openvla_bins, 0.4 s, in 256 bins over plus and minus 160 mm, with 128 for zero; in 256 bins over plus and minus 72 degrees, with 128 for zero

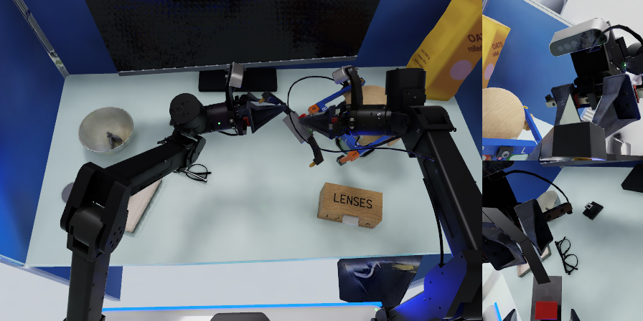R 136 -83 713, -86 -7 51, 51 -23 83, 37. L 79 -109 720, 98 -15 -15, -4 56 -83, 10. Camera 864, 0 -46 -89

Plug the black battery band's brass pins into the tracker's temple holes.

126 134 133 127 126 132 111 128 128 128 128 128 128 0
